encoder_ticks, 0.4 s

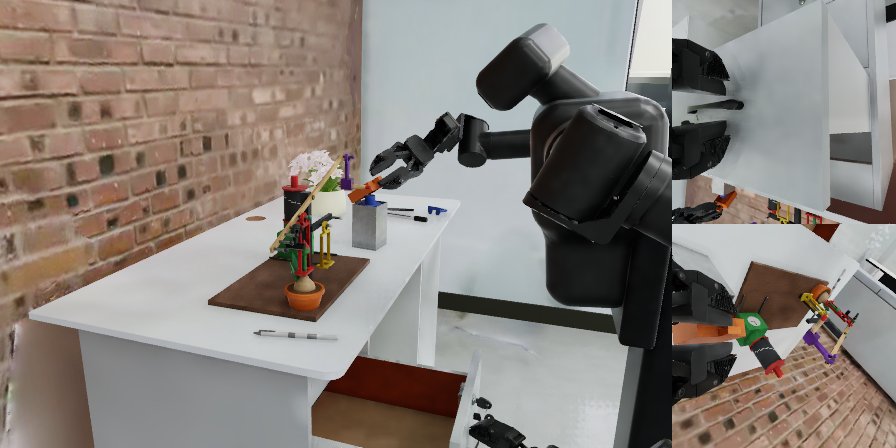R joints 48 -75 -45 -102 -33 -38 49, 420 -319 177, 47 82 -33, 69 -11 72, 19. L joints 60 7 5 -101 73 21 -53, 109 139 -179, 86 -49 -13, 12 -6 99, 29. Camera 55 958 423, 34 -90 -27, -94 -35 0
2590,1197,1533,893,1668,1621,2605,19,2731,2132,2110,901,2879,2285,1449,29

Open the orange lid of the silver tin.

2591,1120,1505,920,1534,1744,2705,19,2732,2133,2111,902,2878,2284,1451,30
